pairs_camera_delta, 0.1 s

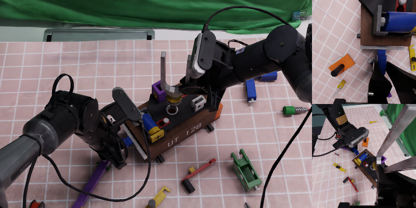R 60 -36 809, -69 24 68, 17 -86 48, 14. L -88 91 867, 22 36 91, 55 72 -42, 21. Camera 861, 0 -49 -87

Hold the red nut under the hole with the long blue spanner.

R: position x=-1 y=+4 z=+4 grip=-14 | L: grip=-21
